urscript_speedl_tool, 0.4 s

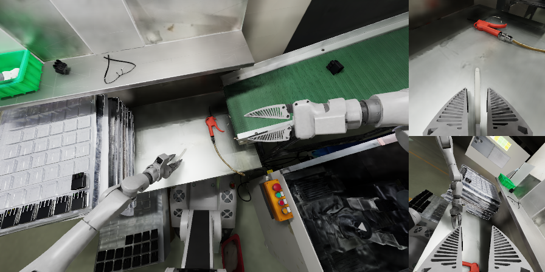R 138 421 199, -87 48 10, -20 -53 82, 62. L -173 861 203, 37 76 53, 82 0 -57, 43. Camera 890, -1 93 37, 100 2 0

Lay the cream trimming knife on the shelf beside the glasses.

speedl(in_tool([0.000, 0.000, 0.000, 0.00, 0.00, 0.00]), a=5) # right
rq_move(119) # right
speedl(in_tool([-0.005, 0.004, 0.017, -0.01, 0.00, 0.01]), a=5) # left
rq_move(165) # left
